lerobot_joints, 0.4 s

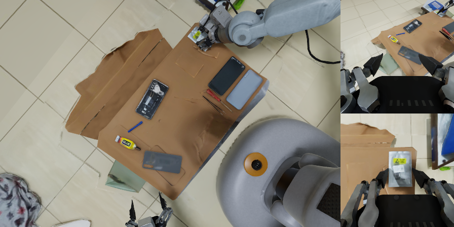R joints 29 41 -96 86 131 -15 34, 571 -319 11, 41 -5 -91, -12 -99 0, 64. L joints 111 -18 -62 -117 -56 25 22, 417 306 162, 57 -45 -68, -61 -79 0, 92. Camera 476 66 966, 3 -5 -100, -83 -55 0
{"right_j1.pos": 29.3, "right_j2.pos": 40.8, "right_j3.pos": -96.1, "right_j4.pos": 85.9, "right_j5.pos": 131.1, "right_j6.pos": -15.3, "right_j7.pos": 33.9, "right_grip.pos": 69, "left_j1.pos": 111.2, "left_j2.pos": -17.6, "left_j3.pos": -62.4, "left_j4.pos": -116.9, "left_j5.pos": -55.7, "left_j6.pos": 25.4, "left_j7.pos": 21.6, "left_grip.pos": 100}

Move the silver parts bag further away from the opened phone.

{"right_j1.pos": 29.0, "right_j2.pos": 41.1, "right_j3.pos": -96.1, "right_j4.pos": 85.5, "right_j5.pos": 131.1, "right_j6.pos": -15.2, "right_j7.pos": 33.8, "right_grip.pos": 54, "left_j1.pos": 111.2, "left_j2.pos": -17.6, "left_j3.pos": -62.4, "left_j4.pos": -116.9, "left_j5.pos": -55.7, "left_j6.pos": 25.4, "left_j7.pos": 21.6, "left_grip.pos": 100}
